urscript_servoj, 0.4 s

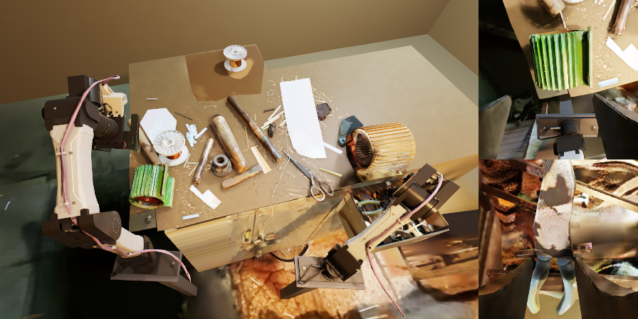R joints -50 135 83 -24 1 26, 292 -635 55, 15 -20 -97, -96 -26 -9, 44. L joints 12 86 111 -88 6 10, 275 358 455, 45 0 -89, 1 -100 1, 87. Camera -149 -11 1064, 54 2 -84, 4 -100 0
servoj([-0.8685, 2.3598, 1.4554, -0.4128, 0.0235, 0.4533]) # right
rq_move(126) # right
servoj([0.2082, 1.5038, 1.9287, -1.5337, 0.0973, 0.1753]) # left
rq_move(0) # left

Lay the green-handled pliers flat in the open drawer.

servoj([-0.8589, 2.4229, 1.4541, -0.3601, 0.0311, 0.4589]) # right
rq_move(255) # right
